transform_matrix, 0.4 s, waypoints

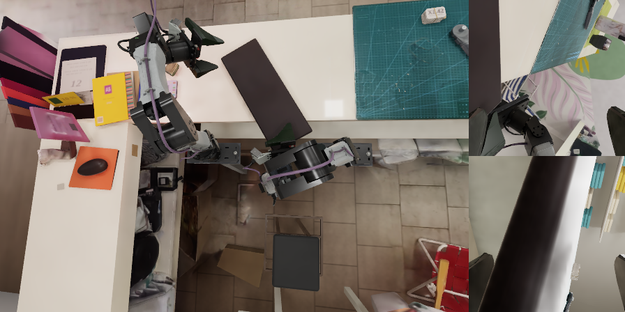R 78 -48 -5, 95 16 -27, 27 4 96, 87. L 285 183 196, 44 -71 -54, 39 -39 83, 87. Camera -123 5 856, 13 16 -98, 3 -99 -16
right matrix: -0.162 0.266 0.950 0.078 0.987 0.042 0.156 -0.048 0.002 0.963 -0.269 -0.005; gripper: 0.087
left matrix: 0.807 0.389 0.444 0.285 0.581 -0.393 -0.713 0.183 -0.103 0.833 -0.543 0.196; gripper: 0.087

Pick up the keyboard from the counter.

right matrix: -0.162 0.267 0.950 0.078 0.987 0.039 0.158 -0.047 0.005 0.963 -0.269 -0.006; gripper: 0.046
left matrix: 0.807 0.390 0.443 0.285 0.581 -0.392 -0.713 0.183 -0.104 0.833 -0.543 0.195
